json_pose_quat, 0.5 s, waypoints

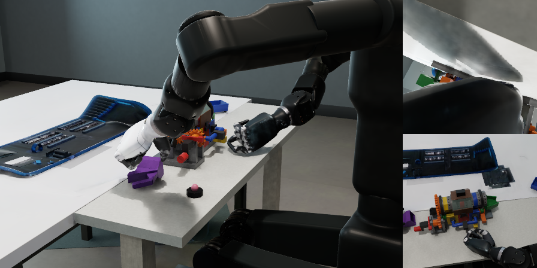R 415 7 19, 89 2 -45, -21 91 -37, 0, tips -33 95 165, -34 123 173, -33 94 115, -52 95 113, -70 99 108. L 459 289 55, 15 -63 -76, 96 28 -5, 64, tips 3 80 166, 5 161 179, 14 99 111, 32 102 111, 50 107 111. Camera -226 1169 466, 50 -81 -30, -85 -53 0
{"right": {"position": [0.415, 0.007, 0.019], "rotation": [0.513, -0.189, 0.831, -0.104], "gripper": 0.000, "thumb": [-0.033, 0.095, 0.165], "index": [-0.034, 0.123, 0.173], "middle": [-0.033, 0.094, 0.115], "ring": [-0.052, 0.095, 0.113], "little": [-0.070, 0.099, 0.108]}, "left": {"position": [0.459, 0.289, 0.055], "rotation": [0.262, 0.557, 0.756, -0.223], "gripper": 0.064, "thumb": [0.003, 0.080, 0.166], "index": [0.005, 0.161, 0.179], "middle": [0.014, 0.099, 0.111], "ring": [0.032, 0.102, 0.111], "little": [0.050, 0.107, 0.111]}}

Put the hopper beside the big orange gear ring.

{"right": {"position": [0.420, 0.008, 0.020], "rotation": [0.510, -0.190, 0.832, -0.102]}, "left": {"position": [0.461, 0.288, 0.056], "rotation": [0.265, 0.556, 0.756, -0.221], "gripper": 0.070, "thumb": [0.003, 0.081, 0.166], "index": [0.005, 0.160, 0.179]}}
